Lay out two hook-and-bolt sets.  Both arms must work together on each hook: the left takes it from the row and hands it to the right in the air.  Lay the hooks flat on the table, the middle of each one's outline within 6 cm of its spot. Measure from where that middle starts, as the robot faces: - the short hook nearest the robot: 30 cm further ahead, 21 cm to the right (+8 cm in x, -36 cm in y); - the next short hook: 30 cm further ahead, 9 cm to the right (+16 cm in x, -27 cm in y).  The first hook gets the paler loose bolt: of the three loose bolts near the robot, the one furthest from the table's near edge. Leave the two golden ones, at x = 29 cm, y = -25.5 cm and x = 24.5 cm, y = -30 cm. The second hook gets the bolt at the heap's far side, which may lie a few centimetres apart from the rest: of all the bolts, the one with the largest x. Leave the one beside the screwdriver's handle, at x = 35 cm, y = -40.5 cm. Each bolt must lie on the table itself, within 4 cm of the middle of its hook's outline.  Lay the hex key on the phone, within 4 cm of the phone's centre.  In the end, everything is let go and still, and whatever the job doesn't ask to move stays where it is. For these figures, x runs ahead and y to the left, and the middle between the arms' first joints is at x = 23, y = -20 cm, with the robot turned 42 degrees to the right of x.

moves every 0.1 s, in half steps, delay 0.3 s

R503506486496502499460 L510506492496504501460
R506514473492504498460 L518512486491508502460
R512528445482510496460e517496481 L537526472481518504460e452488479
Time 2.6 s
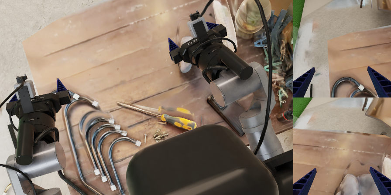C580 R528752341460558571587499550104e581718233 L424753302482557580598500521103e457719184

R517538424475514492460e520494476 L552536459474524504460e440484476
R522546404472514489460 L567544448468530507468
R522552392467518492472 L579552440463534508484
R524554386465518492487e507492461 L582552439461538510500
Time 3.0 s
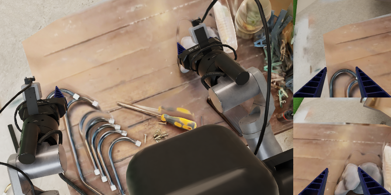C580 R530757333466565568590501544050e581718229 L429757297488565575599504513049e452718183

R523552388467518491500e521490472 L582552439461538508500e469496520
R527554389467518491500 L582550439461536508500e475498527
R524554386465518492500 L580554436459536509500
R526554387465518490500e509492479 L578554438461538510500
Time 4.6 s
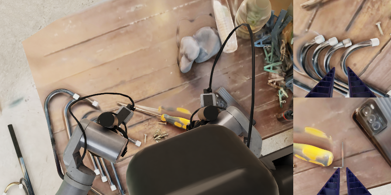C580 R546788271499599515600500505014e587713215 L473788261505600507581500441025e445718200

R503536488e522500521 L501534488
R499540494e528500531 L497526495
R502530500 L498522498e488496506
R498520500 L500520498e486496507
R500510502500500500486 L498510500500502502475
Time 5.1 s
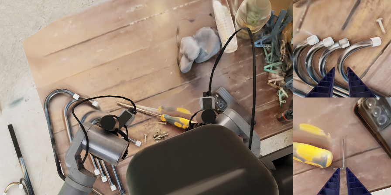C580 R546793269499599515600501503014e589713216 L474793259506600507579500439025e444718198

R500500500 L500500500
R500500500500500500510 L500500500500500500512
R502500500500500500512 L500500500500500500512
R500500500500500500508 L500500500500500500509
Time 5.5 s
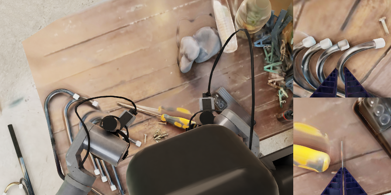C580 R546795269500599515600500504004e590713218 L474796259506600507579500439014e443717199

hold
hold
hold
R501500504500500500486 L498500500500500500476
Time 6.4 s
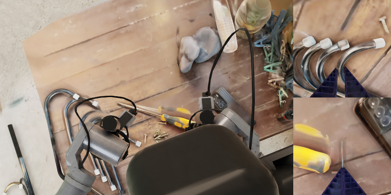C580 R546795270499599515600500504003e591713218 L474796259506600507579500439014e443717199

R500500500
hold
hold
hold
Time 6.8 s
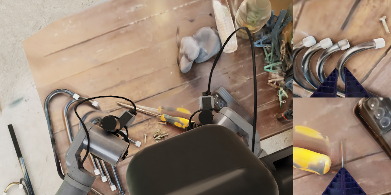C580 R546795270499599515600500503003e593713221 L474796259506600507579500439014e443717199

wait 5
R500486500 L500486500
R500472500 L500474500
R505446505502496500498 L498446508
R513430507502492500498 L497426514
R532452520502470500498e554480533 L493436558502478498490
R551482530502450500497e578466546 L487456591502456500490e505490579
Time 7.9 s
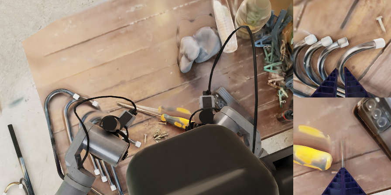C580 R546791270499599514600500504003e595712222 L474792259505600506579499439014e443717200

R567494538502444498498 L487472610502450500490e507482598
R566496535502444498498 L482480617502450500490
R568498536502444498498 L484484617500448498490
R568500534500446498498 L484486617500448500490
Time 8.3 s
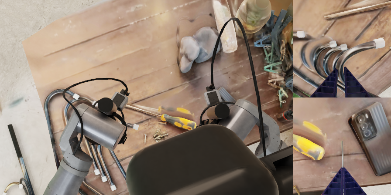C580 R554784273495599513595501530003e606707228 L472781271504600507590500457014e443715211

R559504530501450496498 L485488603500454500490e509452594
R548506523502452498498 L488488590500460500490e501446584
R533524516502472500498 L481492563500474502490
R528542511500494498498 L497494540500484500490
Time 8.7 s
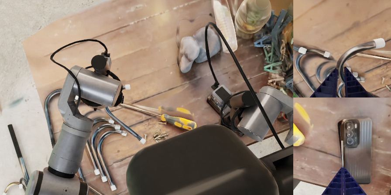C580 R566783280490599511575501566003e619696236 L469778295501600509600499493014e449710230

R512540501 L500496518500492500490
R502530500 L502496509e480482514
R498516500 Le479486510
R498506500 L493500503
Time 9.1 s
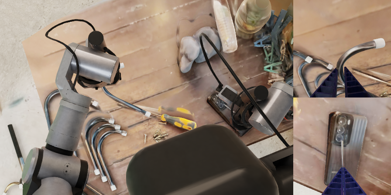C580 R573789283489599510563500578003e623692240 L466776306499600509599500511014e450703241

hold
hold
R498500500500498500514
R496500499500498500511
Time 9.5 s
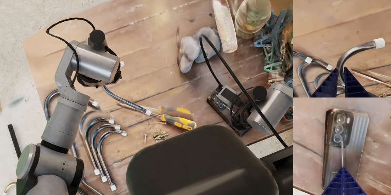C580 R573792283489599509563500578003e622693240 L467776306499600509599500512014e448701242

R498484500500500500507
R498470498
R485446501502498502523
R469430501503496505523
R425442506509492514512
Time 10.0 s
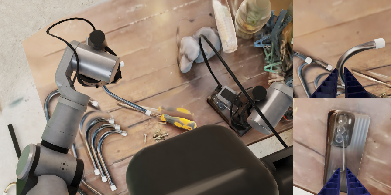C580 R573790283489599509563500578013e622692240 L467776307499600509599500512014e448701242

R390464504514490522500
R373474500515490524500
R375474498513488523500
R373474498513488523500
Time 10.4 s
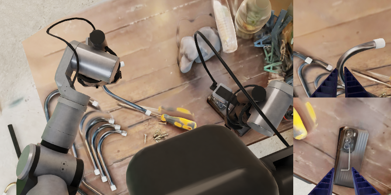C580 R563779284482597513560500580035e623692240 L467776307499600509599500512014e448701242

R375474500513488523500
R373474498513488523500
R377474501513488523500e442546493
R377476499513488523500
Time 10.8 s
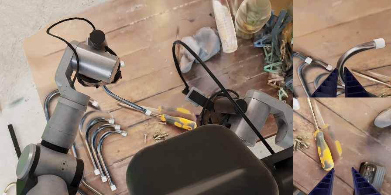C580 R537774284465591521553501585035e615701239 L467776307499600509599500512014e448701242

R379476501514490522500
R389486500512490519500
R403496503510490519500
R433524505504494509500
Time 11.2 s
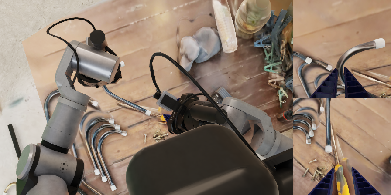C580 R511768285448582526546500589035e604709238 L467776307499600509599500512014e448701242

R453544510
R469544509
R480534508
R491518504
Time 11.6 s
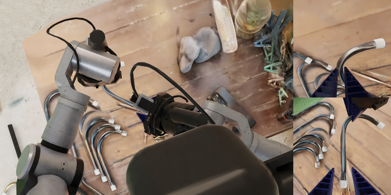C580 R494770286439574528542500591035e594714240 L467776307499600509599500512014e448701242

R498506500
hold
hold
hold
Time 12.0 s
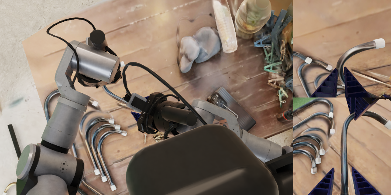C580 R490776287439575528542500591035e590716241 L467776307499600509599500512014e448701242

R498500500500500500482
R497500503500500500482
R497500503500500500472
R498498502500500500481 Le491492504
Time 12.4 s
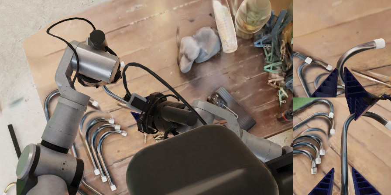C580 R490776287439575528541500591031e590716241 L467776307499600509599500512014e448701242

R498498500500500500486 Le491494504
R498498502500500502486
R498498502500500502486
L500498500500500500514
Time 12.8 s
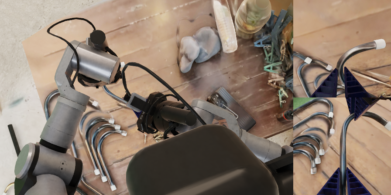C580 R490776288440575528541500591014e589716241 L467776307499600509599500512014e447700242

L500498500500500500513
L498484500500500500510
L498470498e476484507
R507500514502504500490 L494474470500512500496e454494485
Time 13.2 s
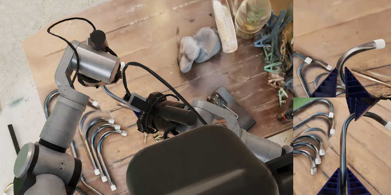C580 R490776288439575527541500591014e589716241 L467776307499600509599500512020e446700243

R516504528502506500490 L490488442502528502500
R535512555500510498490 L494520408500540500500
R546516576500514498490 L496542390500548500500
R556516599500520500490 L494552380498550500500
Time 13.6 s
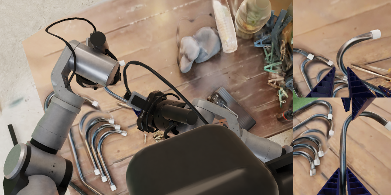C580 R490776289439574529542500591014e590716242 L467772303500600509600500505023e441699240

R564520607500522500490 L498548383500550500500
R557530599500520498490 L495542394500544500500
R547540580500516498490 L497538405500538500500e463496438
R527552543500508498490 L496528436500526502500
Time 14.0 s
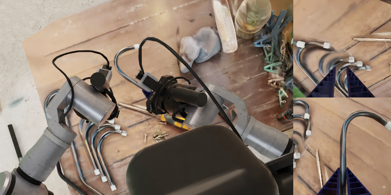C580 R500779305442574535552501585014e592714246 L466780281503600509596500470022e430704225

R515562516 L498518456500518502500
R502554498 L498506481500510500500
R500538498 L496502491
R498518498
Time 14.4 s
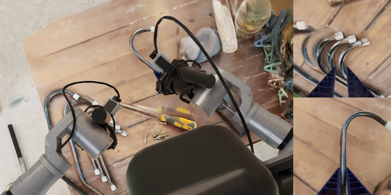C580 R507787319446574541560499580014e592713251 L466787265505600507586500448022e423705213

R499506496
hold
hold
hold
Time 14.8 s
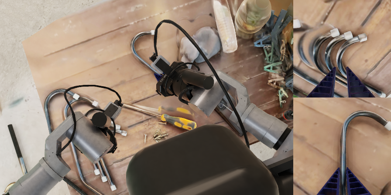C580 R508794319447574540560499580014e590714252 L466787263505600507584499446022e423704212

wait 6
R500500500500500500515 L501516504500504500500
R500500500500500500515 L503532507502510500500
R500486500500500500511 L504534501500506500500
R500474500 L503528497
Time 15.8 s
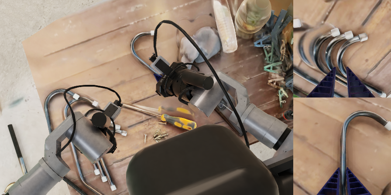C580 R507794319447574540560500580015e590714252 L465788263505600507584500445022e423704212

R503452505 L502524498
R505438505 L503522497
R503444505 L503512497500500500478
R503460503 L503506497500500500478
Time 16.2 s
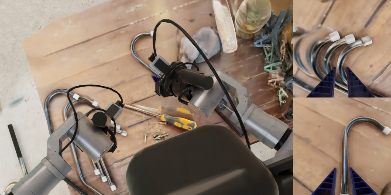C580 R507790318446574540559500580027e591714251 L465793264505600508582500442022e424705212

R505482503 L502502498500500500487
R505494505 L502502498500500500487
R507500504 L502502498500500500487
R505500503 L502502498
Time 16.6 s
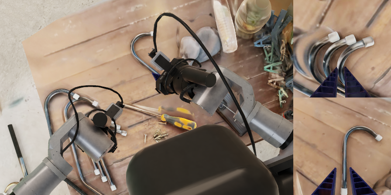C580 R507780318446574540559500580027e593713251 L465795264505600508582500442014e425706212

R505502503 L502502498
R505502503 L502502498
R505502503
R503500503
R503500503
R503500503
R503500503
R503500503
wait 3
R497498493500500500508 L502486498
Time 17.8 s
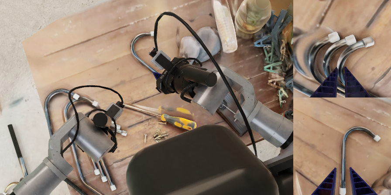C580 R507780319446574540560500580027e594713251 L465795264505600508582500442014e425706212

R493494484500498500508 L502472498
R481486467500494500505 L499442512500498500490
R474482453500492502500 L498420526500494500490
R465474437500488502500 L498436571502470500490
R462470424500488500500 L496462608502448500490
R453466418500486502500 L498474625500440500490
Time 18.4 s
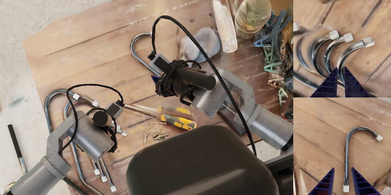C580 R506778315446574539558499582035e594713250 L466787264505600507583500444014e424705214

R454466414498486502500 L496478626500440500490
R457466418500486502500 L497482614500446500490
R457466420500486502500 L493486601498452500490
R458490439500488502500 L496490573498466500490
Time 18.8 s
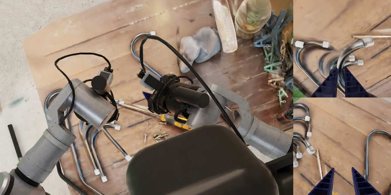C580 R499772301443575534551499586035e593714245 L466779286502600509597500477014e431703228

R456508459500492502500 L497492549500478500490
R467530482 L497496522500488500490
R470538497 L498496508
R481534504
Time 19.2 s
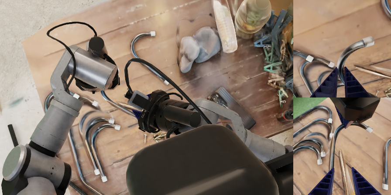C580 R490768287440574529543499590035e590716241 L466777304500600509600500506014e441699241

R485524503 Le490488508
R490510500 Le490488508
R494502499 L494500501
R495498497
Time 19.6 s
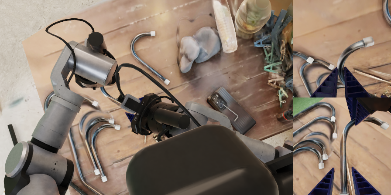C580 R486775287440574529543500590035e586717241 L466776306500600509600499510014e442698243

R497498497
R497498497
R497498497
R497498497
R497498497
R497500497
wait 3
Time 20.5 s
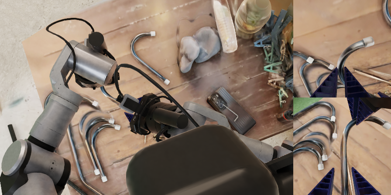C580 R485776287440574529542500591035e585717241 L465776306499600509600500510014e441697243

hold
R502500500500500500482
R506500501500500500482
R506500501500500500472
R504500501498502500481
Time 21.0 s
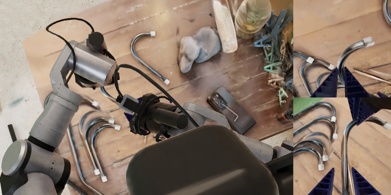C580 R485776287439574529542500591032e585717241 L465776306499600509600500510014e441697243

R504500501498502500487
R502500500500500500487
R502502500500500500487
L500498502500500500514
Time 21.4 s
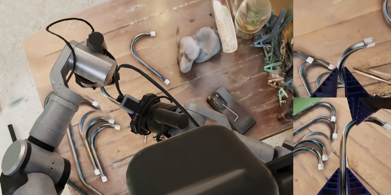C580 R485776287439574529542500591014e585717241 L465776306500600508600500510014e441697243

L500498502500500500513
L500486500500502500510
Re507496514 L500472498
R497502514e502498527 L481462485
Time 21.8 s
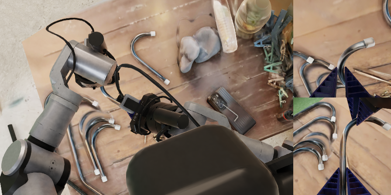C580 R485776287439574529542500591014e585717241 L465776306499600509600500510020e441697243

R488502528 L459460472e442488477
R475506554 L456482431504504501490e420504437
R466512576 L470500399510510500490
R455512599502498502490 L491510377511516498494
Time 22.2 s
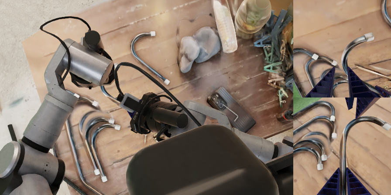C580 R485777288440575528542500591014e585717245 L462770304499600509600500509026e436696241

R453516608 L502506382515516499500
R461526598 L510506394513516499500
R469538575500500498490 L508506403509514498500
R485552540e464484539 L507504432506508499500
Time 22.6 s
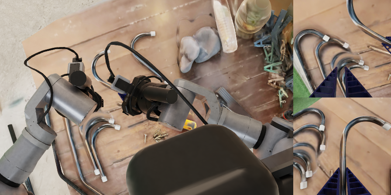C580 R478780303439574527541501591014e577716256 L455770285499599516600501503016e421698223

R494556517e477490521 L507502452504506499500
R502550498 L507500479
R500532498 L502500490
R496512501 L504500499
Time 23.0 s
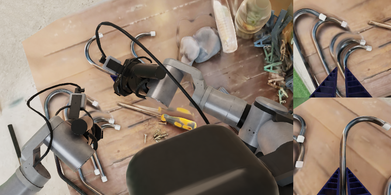C580 R472788316439574527541500591014e568713266 L455770268500597523600501496016e414698206

L502500498
R496498499 L502500498
R496498499 L503500497
R496498499 L503500497
